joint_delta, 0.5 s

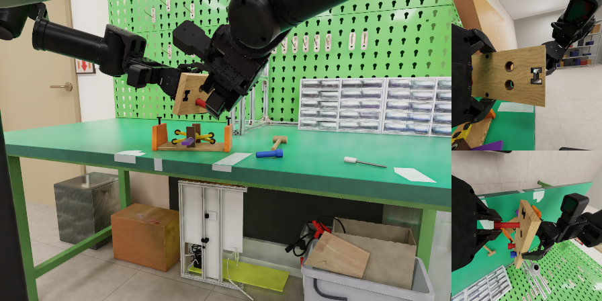R joints -6 -68 56 -137 -6 28 -10, 366 -116 129, 69 54 -48, 70 -34 62, 21. L joints -51 35 -78 -82 -46 -35 2, 435 -70 161, 9 -94 -33, 6 34 -94, 96. Camera -280 -426 172, 90 40 -19, 41 -91 0

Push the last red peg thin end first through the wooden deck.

R495510501497503508503479 L500500500500500500500458
